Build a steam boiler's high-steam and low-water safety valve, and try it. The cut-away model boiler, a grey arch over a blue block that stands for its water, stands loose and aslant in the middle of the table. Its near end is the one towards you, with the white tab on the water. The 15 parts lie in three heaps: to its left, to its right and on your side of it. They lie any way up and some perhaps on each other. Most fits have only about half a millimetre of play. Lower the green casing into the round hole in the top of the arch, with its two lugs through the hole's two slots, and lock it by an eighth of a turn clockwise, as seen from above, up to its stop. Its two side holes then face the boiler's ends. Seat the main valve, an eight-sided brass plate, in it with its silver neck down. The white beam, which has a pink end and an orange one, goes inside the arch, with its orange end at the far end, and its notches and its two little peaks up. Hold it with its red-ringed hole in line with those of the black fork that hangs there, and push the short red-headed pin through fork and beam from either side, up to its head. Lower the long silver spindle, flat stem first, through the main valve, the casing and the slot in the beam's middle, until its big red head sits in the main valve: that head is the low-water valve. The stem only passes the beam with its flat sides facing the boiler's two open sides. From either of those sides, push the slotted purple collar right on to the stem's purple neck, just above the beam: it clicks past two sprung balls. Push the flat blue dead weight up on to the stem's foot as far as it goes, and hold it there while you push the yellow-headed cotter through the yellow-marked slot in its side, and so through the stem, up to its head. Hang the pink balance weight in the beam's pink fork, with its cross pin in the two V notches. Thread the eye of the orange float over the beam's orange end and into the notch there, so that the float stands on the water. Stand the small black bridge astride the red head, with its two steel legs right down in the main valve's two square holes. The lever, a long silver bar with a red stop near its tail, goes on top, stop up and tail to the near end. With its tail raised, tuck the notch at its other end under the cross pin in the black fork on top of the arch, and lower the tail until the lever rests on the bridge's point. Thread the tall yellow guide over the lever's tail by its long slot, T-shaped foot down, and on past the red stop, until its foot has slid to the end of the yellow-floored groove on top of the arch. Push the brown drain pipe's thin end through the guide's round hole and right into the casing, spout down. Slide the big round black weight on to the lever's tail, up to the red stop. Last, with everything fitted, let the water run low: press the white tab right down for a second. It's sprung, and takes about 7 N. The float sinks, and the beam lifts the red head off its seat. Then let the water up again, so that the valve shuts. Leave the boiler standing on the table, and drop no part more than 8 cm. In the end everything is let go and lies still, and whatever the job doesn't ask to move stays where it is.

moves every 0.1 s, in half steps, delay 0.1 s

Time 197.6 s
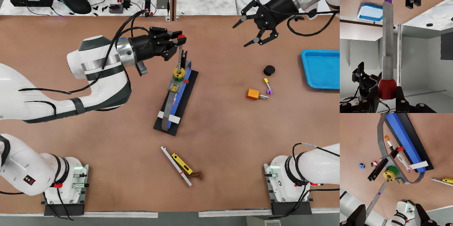C569 R562640375433574490554539425070e644589266 L515636370589515542457500590026e385587266

L507518505
L505522506
L505524506
L507528508
L507530508
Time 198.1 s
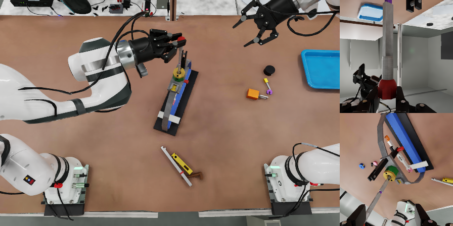C569 R562640375433574490554539425070e644589266 L515637369589514542457500590026e385587266

L507530508
L508530509
L509530511
L509528511
L509528511
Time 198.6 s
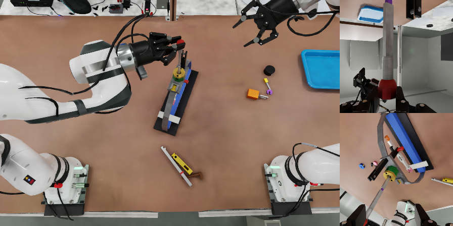C569 R562640375433574490554539425070e644589266 L514641369589515542457500590026e385587266

L509528511
L511526509
L511526509
L511530509
L511532509
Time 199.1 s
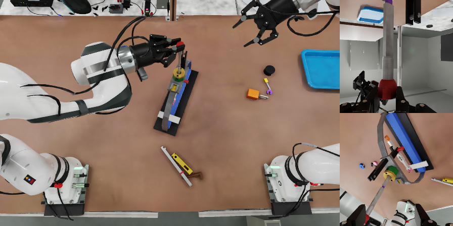C569 R562640375433574490554539425070e644589266 L514643369589514542457500590026e386587267

L511534509
L511532509
L511528509
L511526509
L511526509
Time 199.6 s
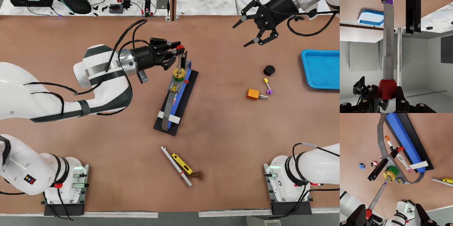C569 R562640375433574490554539425070e644589266 L514648369589515542457500590026e387587268

L511526509
L511526509
L511526509
L511526509
L511526509
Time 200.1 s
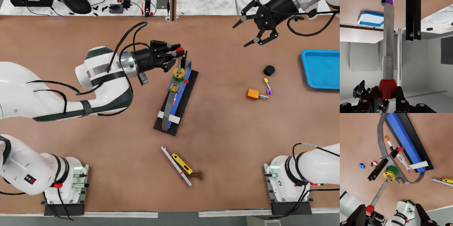C569 R562640375433574490554539425070e644589266 L514651369589515542457500590026e387587269

L511526509
L511526509502500496490
L511526509
L511526509
L511524509
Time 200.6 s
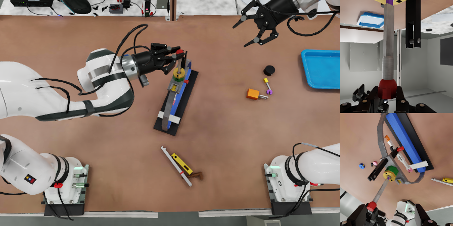C569 R562640375433574490554539425070e644589266 L514654369589515543457500590026e388587271

L511526509
L511526509
L511524509
L511526509
L509526508
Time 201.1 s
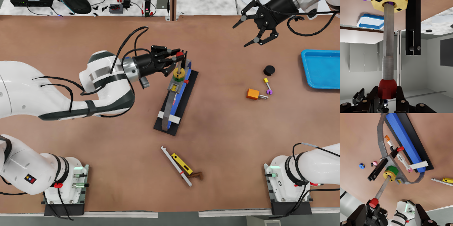C569 R562640375433574490554539425070e644589266 L514658369589515543457500590026e389587272

L509524508
L509526508
L509528508
L509526508
L509528508
